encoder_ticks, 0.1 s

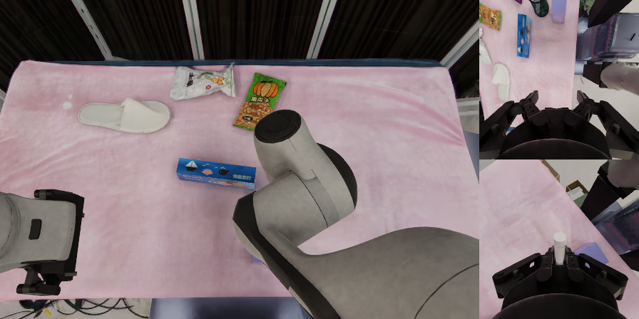R joints 7 5 10 -137 -15 125 111, 414 -163 135, -21 -27 -94, -79 62 0, 19. L joints 0 -42 0 -153 -1 114 45, 335 251 323, 3 -2 -100, -100 -2 -3, 85. Camera 278 -24 849, 35 1 -93, -1 -100 -1
2125,2109,2162,486,1878,3469,3309,19,2052,1575,2052,303,2039,3341,2559,85

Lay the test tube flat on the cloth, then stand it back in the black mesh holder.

2120,2050,2159,470,1899,3439,3279,0,2052,1575,2052,303,2039,3341,2559,85
